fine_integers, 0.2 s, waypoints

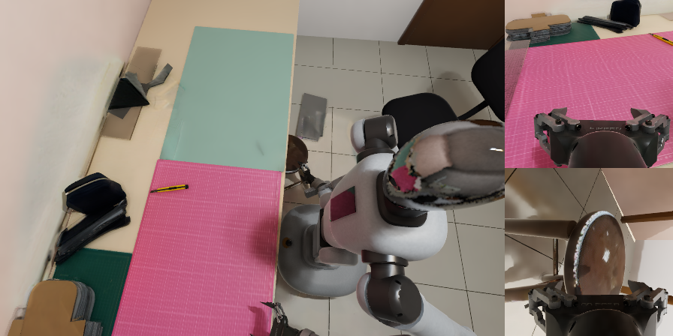R 107 -412 -288, 43 -69 -58, 30 -50 81, 102. L 299 341 137, 79 -20 -57, -25 -97 0, 102. Camera 321 207 1176, 4 -38 -93, -99 -11 0
10701,-41194,-28764,21282,6050,3214,10180,29862,34084,13665,26660,-3345,13904,10180

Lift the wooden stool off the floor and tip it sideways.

11521,-42442,-32155,20864,5760,3098,10180,29862,34084,13665,26660,-3345,13904,10180
